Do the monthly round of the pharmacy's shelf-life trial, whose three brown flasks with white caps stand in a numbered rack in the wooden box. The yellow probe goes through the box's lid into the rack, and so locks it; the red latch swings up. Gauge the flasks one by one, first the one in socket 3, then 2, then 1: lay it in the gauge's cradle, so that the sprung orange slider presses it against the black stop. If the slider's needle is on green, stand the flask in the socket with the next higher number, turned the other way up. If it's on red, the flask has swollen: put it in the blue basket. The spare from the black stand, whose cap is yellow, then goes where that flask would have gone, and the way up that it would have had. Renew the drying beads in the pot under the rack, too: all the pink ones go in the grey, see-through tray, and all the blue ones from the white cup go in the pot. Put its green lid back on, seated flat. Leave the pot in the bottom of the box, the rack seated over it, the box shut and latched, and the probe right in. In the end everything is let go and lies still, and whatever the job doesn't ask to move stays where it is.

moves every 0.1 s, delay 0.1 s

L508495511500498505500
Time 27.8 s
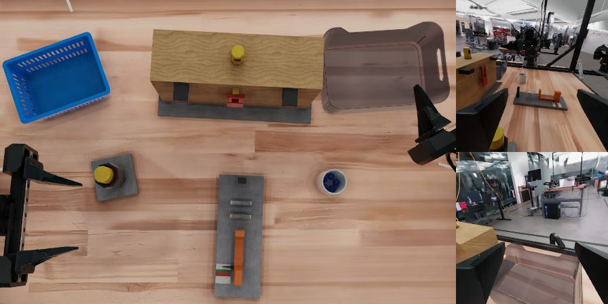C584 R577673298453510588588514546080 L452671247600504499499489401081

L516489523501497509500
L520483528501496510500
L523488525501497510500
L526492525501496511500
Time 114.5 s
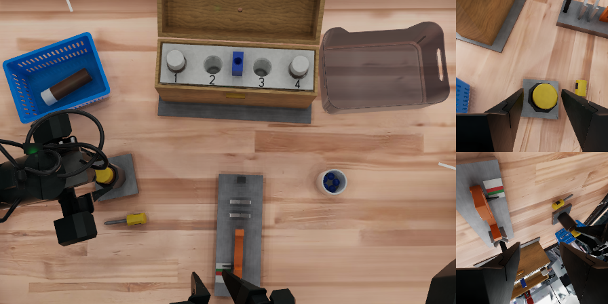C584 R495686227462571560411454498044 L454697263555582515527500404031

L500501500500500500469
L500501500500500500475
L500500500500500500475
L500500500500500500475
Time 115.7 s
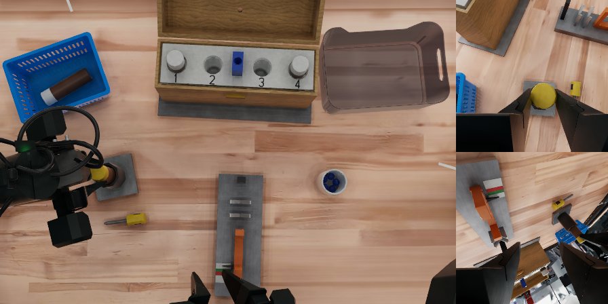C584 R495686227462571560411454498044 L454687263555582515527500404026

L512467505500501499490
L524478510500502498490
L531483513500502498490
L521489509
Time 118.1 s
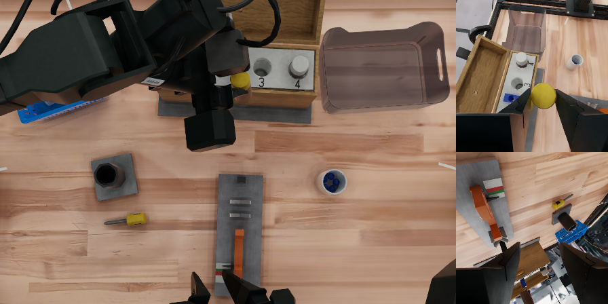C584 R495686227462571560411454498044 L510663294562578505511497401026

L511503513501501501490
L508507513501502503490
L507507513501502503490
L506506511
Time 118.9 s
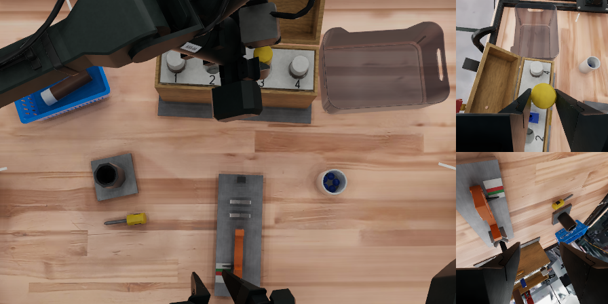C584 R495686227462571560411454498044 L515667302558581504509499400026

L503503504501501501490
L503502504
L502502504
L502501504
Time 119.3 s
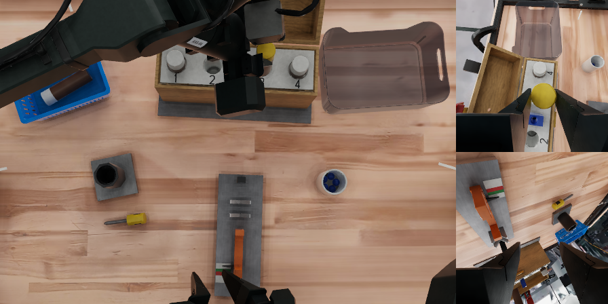C584 R495686227462571560411454498044 L516668303558582504508500400026

L501501502
hold
hold
hold
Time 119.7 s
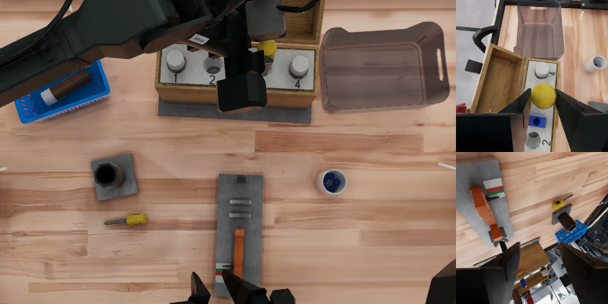C584 R495686227462571560411454498044 L516668304558582505508500400026

L500506500
L500512500500501501490
L500518500
L500520500
L501521500
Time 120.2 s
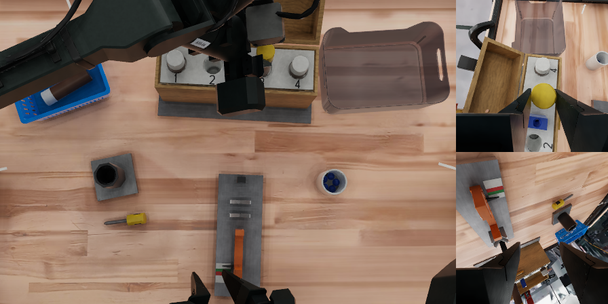C584 R495686227462571560411454498044 L516675304557582504507500400026

L501518500
L501515500
L500512501
L500507500
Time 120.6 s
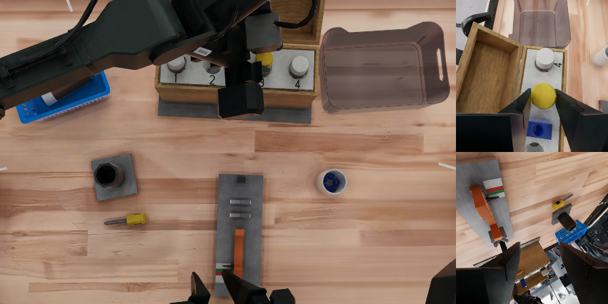C584 R495686227462571560411454498044 L516681304557582504507500400026

L500506500
L500505500
L500506499
L500505500
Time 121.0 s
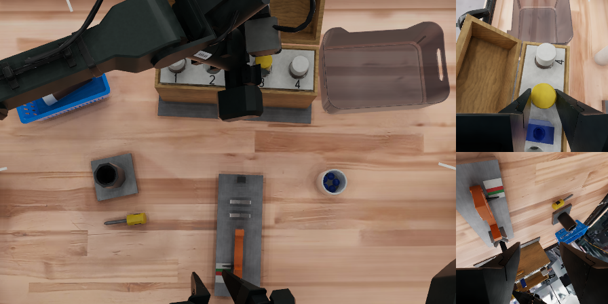C584 R495686227462571560411454498044 L516684304557582504507500400026

L500505500
L500505500
L500505499
L501502500500500500517
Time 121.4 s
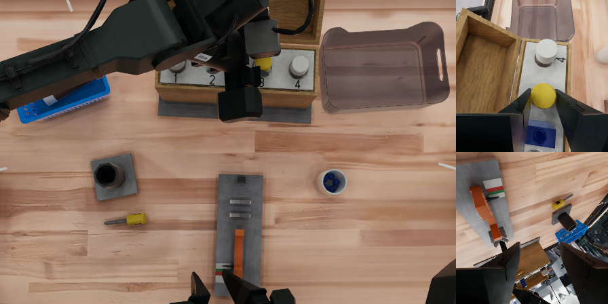C584 R495686227462571560411454498044 L516686304557582504507500400026

L500500500500499500517
L500500500500499500515
hold
hold
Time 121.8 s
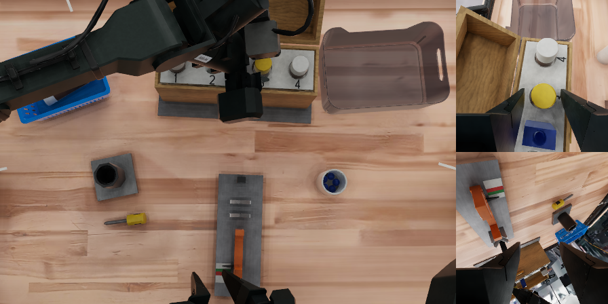C584 R495686227462571560411454498044 L516686304557582504508500400041

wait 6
L497483500
L493466500
L481469501501496496500
L470482502501492494500
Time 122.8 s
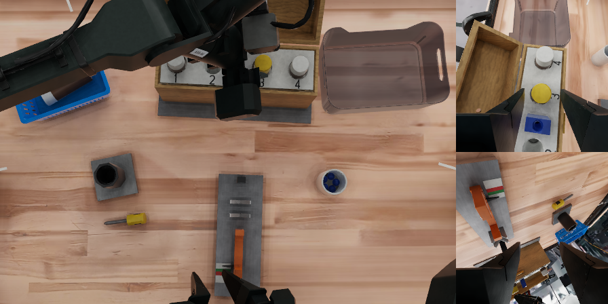C584 R495686227462571560411454498044 L513676304558581506509501400041

L464493502501490493500
L477495501501493495500
L477501501501494495500
L471506501501493494500
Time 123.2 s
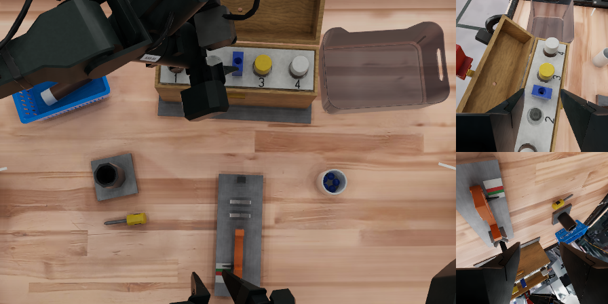C584 R495686227462571560411454498044 L502674304563576513520501402041

L466508503501491494500
L475506502501493496500
L480504502501495496500
L481504501501495496500
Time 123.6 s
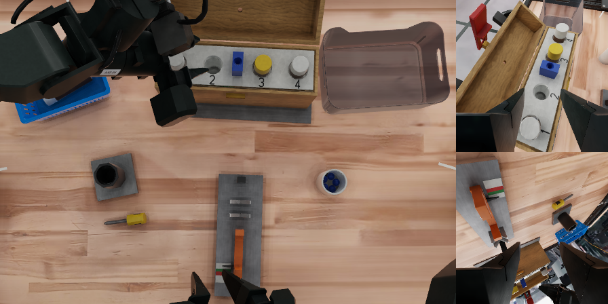C584 R495686227462571560411454498044 L491676304567571521530501404041

L482504501500495497500
L485503501500496497500
L488502501501497498500
L491502501500498498500
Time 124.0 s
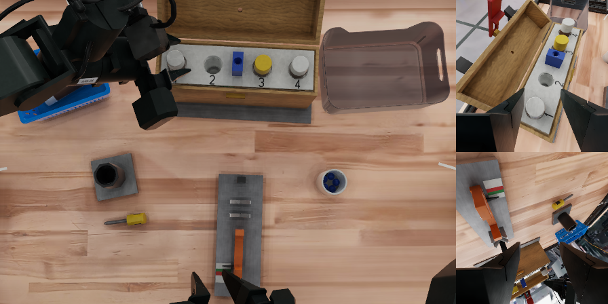C584 R495686227462571560411454498044 L485677305568568526535500406041

L493502501500498499500
L494501501
L494501500500499499500
L494501500500499499500
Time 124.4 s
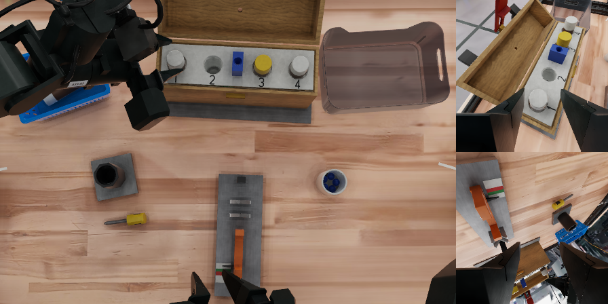C584 R495686227462571560411454498044 L482678305569567527537500407041

L494503501500498499500
L496502500
L498500500
L499499500
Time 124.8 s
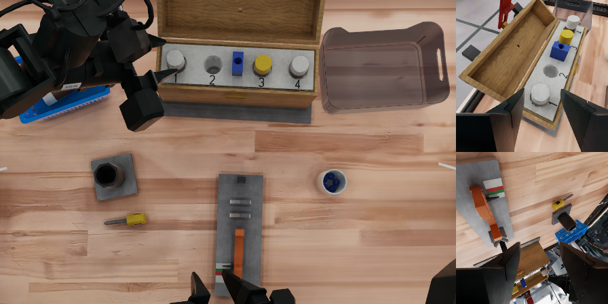C584 R495686227462571560411454498044 L481678305569566528538499408041

hold
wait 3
L502507502
L504512502
L504512502501500500500
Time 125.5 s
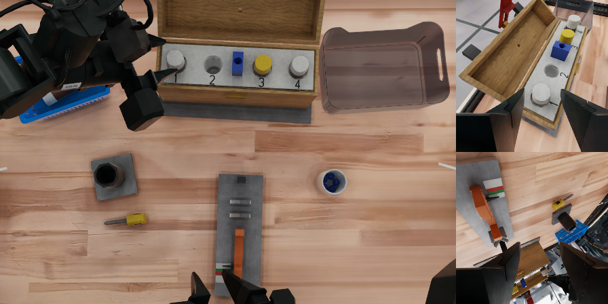C584 R495686227462571560411454498044 L481680305569566528538499408041

L503510501
L503507502
L502506501
L502505502
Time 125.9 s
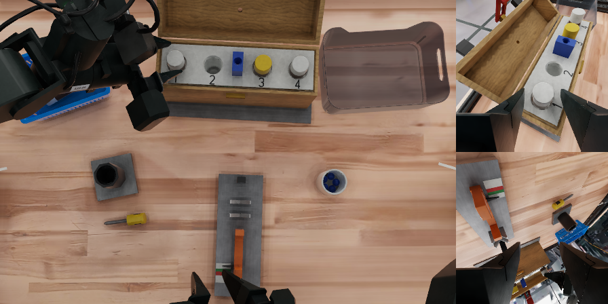C584 R495686227462571560411454498044 L482683306569566529538500408041

L502506501
L502505501
L501505501
L501505501
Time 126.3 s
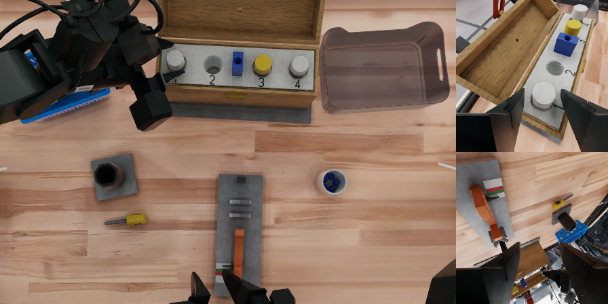C584 R495686227462571560411454498044 L483685306569566529538500408041

L501503500500500500460
L500501500500499499460
L500501500500500500471
L500500500500500500475
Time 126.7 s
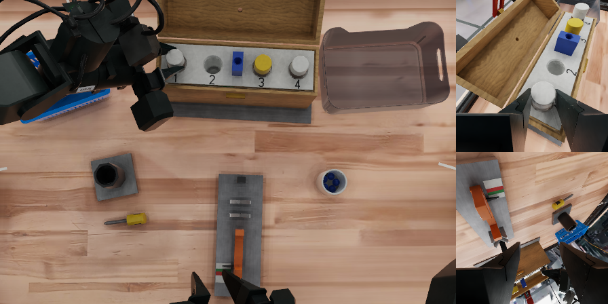C584 R495686227462571560411454498044 L483686306570565529539500408026

L500499501500500500475
L500501501500500500475
L500500500
hold
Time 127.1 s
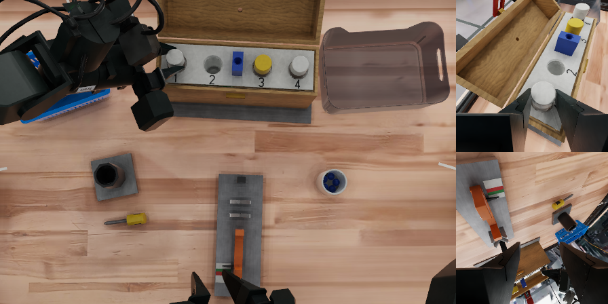C584 R495686227462571560411454498044 L483686306570566529539500408026

hold
hold
L499483500
L500466499
L500455500
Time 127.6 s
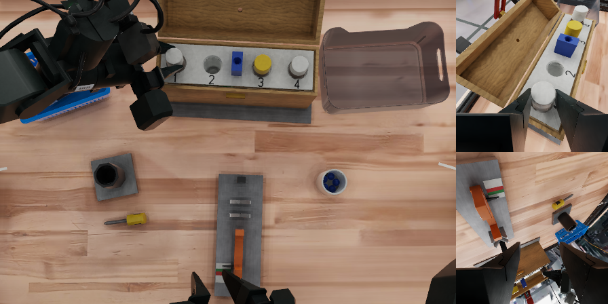C584 R495686227462571560411454498044 L483680306569566529539500408026

L500456499
L501471496493497503490
L503486493486494506490
L504497490483492507490
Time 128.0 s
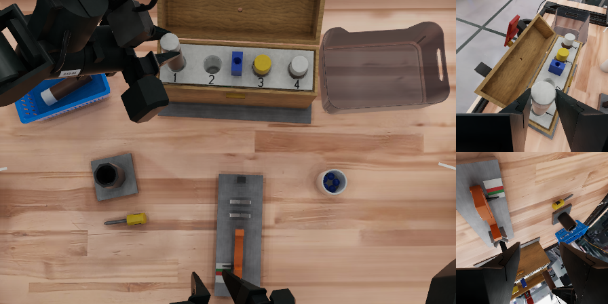C584 R495686227462571560411454498044 L483668305565571526543493410026

L505500488483492507490
L507503486483492507490
L508506484483493507490
L510509482483493507490
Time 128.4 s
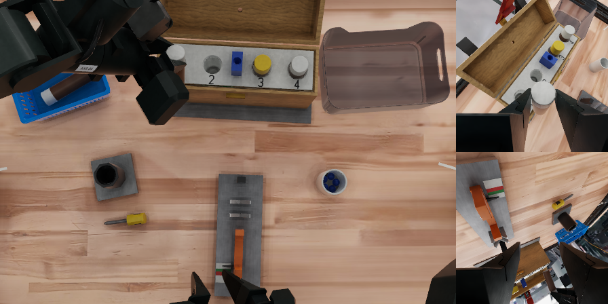C584 R495686227462571560411454498044 L486669300555582515554478419026

L510511481483492507490
L511513479483492507490
L512514478483492507490
L513516477483492507490
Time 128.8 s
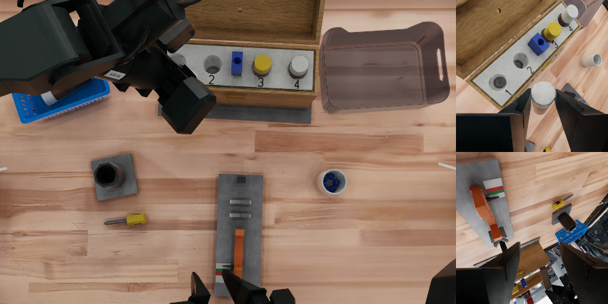C584 R495686227462571560411454498044 L490674292545589500565467432026

L514517476483493507490
L514518474483493507490
L514518473483492507490
L515519473483492507490
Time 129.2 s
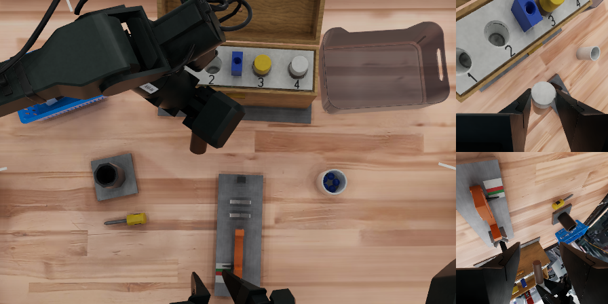C584 R495686227462571560411454498044 L495682282537592484576460448026

L516518473483492507490
L516518473483492507490
L515516475484492507490
L510510484490495505490
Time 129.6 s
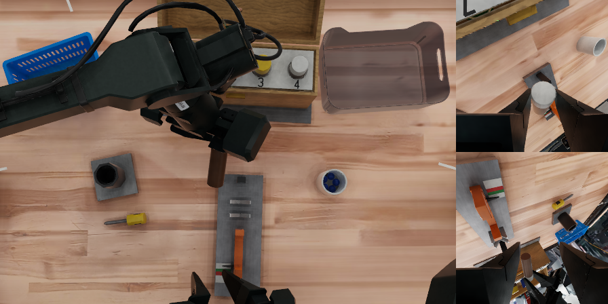C584 R495686227462571560411454498044 L501689271531589467585459468026

L508507487492496504490
L509507486491495504490
L509508485490495504490
L506504490493497503490
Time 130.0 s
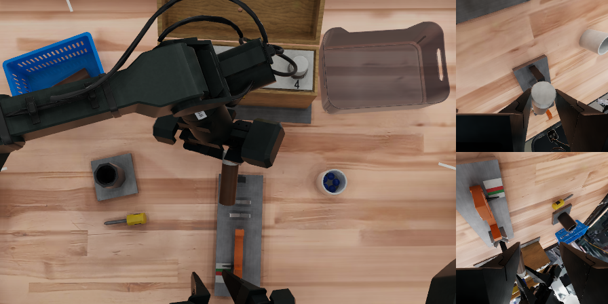C584 R495686227462571560411454498044 L504692266528587458590461478026

L505502492495497502490
L505502493495497502490
L505503493495497502490
L504502494496498501490
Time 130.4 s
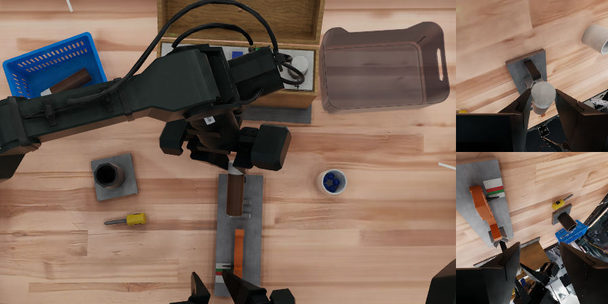C584 R495686227462571560411454498044 L506694263526584454591463484026

L503501495496498501490
L503501496496498501490
L504501495497499501490
L503501495497499501490
